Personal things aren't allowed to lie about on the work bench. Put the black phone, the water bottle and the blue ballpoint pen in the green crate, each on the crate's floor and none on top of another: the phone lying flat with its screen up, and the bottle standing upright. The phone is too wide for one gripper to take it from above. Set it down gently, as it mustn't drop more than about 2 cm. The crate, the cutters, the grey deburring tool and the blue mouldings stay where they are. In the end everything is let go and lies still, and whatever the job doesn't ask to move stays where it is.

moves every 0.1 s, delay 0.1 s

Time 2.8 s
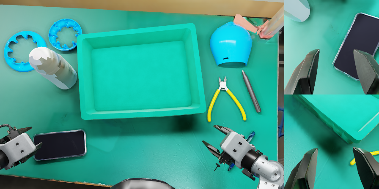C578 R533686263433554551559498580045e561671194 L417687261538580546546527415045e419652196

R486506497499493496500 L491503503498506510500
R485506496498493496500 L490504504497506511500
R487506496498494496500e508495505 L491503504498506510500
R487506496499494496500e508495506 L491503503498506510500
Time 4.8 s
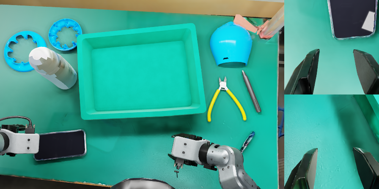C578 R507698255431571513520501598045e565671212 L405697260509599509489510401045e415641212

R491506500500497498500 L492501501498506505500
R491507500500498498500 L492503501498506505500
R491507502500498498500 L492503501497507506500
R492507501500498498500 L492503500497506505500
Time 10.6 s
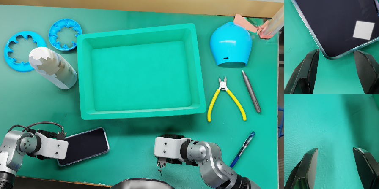C578 R498706254434574507513502599045e560674219 L423713254522597493479498402046e415647214

L523501496499497491500
L524501496499497491500
L520501497499498492500
L519500497499498492500
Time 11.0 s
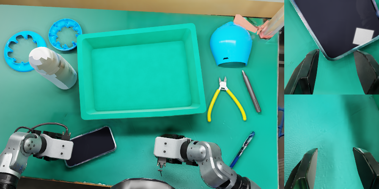C578 R498706254434574507513502599045e560674219 L429713253530595493482498402045e415648213

L520501496499497491500
L523501495498497490500
L524501495498496490500
L520501496499497492500
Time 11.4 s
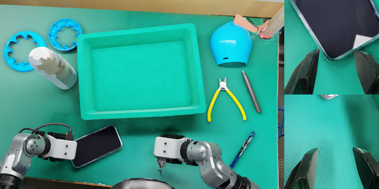C578 R498706254434574507513502599045e560674219 L434713252536593493485498401046e415649213

L521501496499497492500
L521501496499497492500
L524500495499497490500
L524500495499497491500
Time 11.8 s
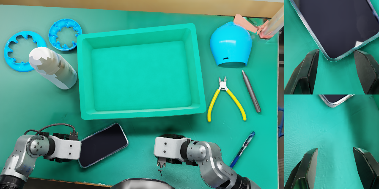C578 R498706254434574507513502599045e560674219 L440714252544590494489499401046e416650212

L520500495499497493500
L520500496499497492500e503510494
L519501496499497492500e503511493
L520500496499497492500
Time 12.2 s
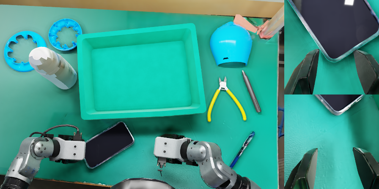C578 R498706254434574507513502599045e560674219 L445714251550586496493499400046e416652210

L517499497500498494500
L518499497500498494500
L517499498500498494500
L515500497499498494500
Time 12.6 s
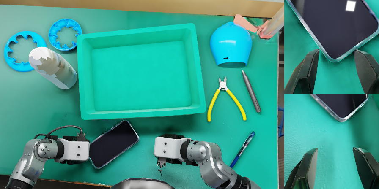C578 R498706254434574507513502599045e560674219 L448714251553585497495499400046e417654209

L514500497499498494500
L514499497499498495500
L515499497500499494500
L514499497500499494500
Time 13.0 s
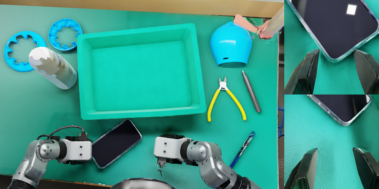C578 R498706254434574507513502599045e560674219 L450714251555583498498499400046e417655209

L513500497500499495500
L515500496499498494500
L514500496499499495500
L514500496499499495500
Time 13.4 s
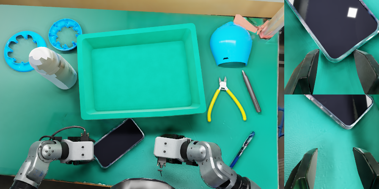C578 R498706254434574507513502599045e560674219 L452714251557582499500499400046e417656209

L514499496499499494500
L513499496499499495500
L512499496499499495500
L513499496500499495500
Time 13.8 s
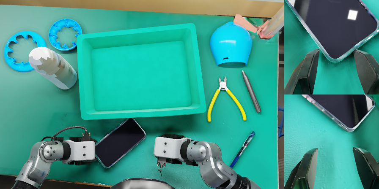C578 R498706254434574507513502599045e560674219 L454714251559581500501499400046e418656208

L514499496500499494500
L514499496499499494500
L512499496499500495500
L510499496499500496500
